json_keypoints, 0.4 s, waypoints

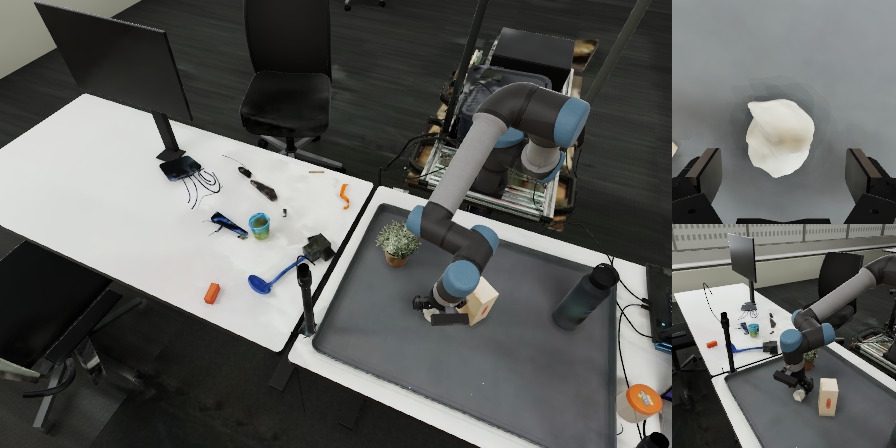R 660 -42 63, -23 -12 -97, 43 -90 1, 71. Camera 1311 -62 1138, -59 -26 -77, -41 91 0
{"arm": {"points": [687.0, -27.6, 178.7, 640.1, -0.8, 62.4, 679.3, -82.4, 63.0]}}

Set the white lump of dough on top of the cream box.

{"arm": {"points": [678.9, -29.4, 144.7, 631.9, -2.7, 28.4, 671.8, -84.0, 28.8]}}
